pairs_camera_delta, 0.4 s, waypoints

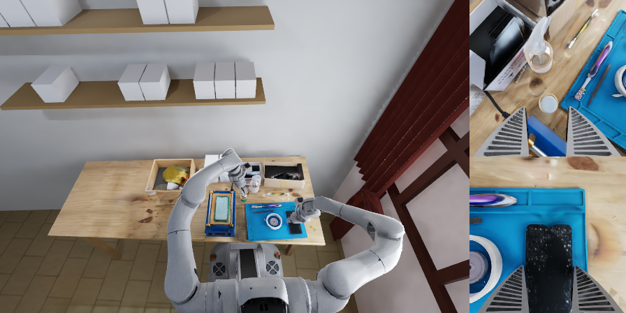R 364 398 1341, 0 47 88, 100 -5 3, 70. L 46 199 1346, 19 53 83, 59 61 -53, 61. Camera 1306, -1 -64 -76

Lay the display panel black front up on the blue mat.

R: position x=+0 y=+0 z=+0 rotation rx=+0.0 ry=+0.0 rz=+0.1 grip=+14 | L: position x=+0 y=+0 z=+0 rotation rx=+0.0 ry=+0.0 rz=-0.1 grip=+1
